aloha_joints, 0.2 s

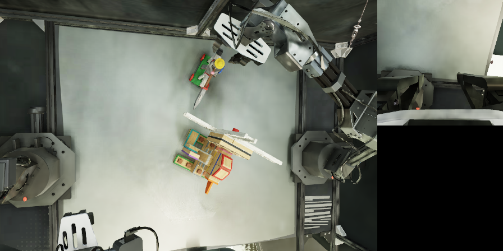R joints -38 39 -41 -1 92 82, 326 -44 137, -1 0 -100, 48 88 0, 46. L joints -32 -30 35 -1 85 -35, -106 304 198, -5 -1 -100, -99 -10 5, 53. Camera 144 198 711, -3 -24 -97, 1 -97 24
[-0.557, -0.523, 0.605, -0.012, 1.487, -0.610, 0.98, -0.669, 0.681, -0.708, -0.012, 1.609, 1.435, 0.84]

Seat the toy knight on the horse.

[-0.557, -0.523, 0.605, -0.012, 1.487, -0.610, 0.99, -0.661, 0.688, -0.717, -0.017, 1.611, 1.440, 0.83]
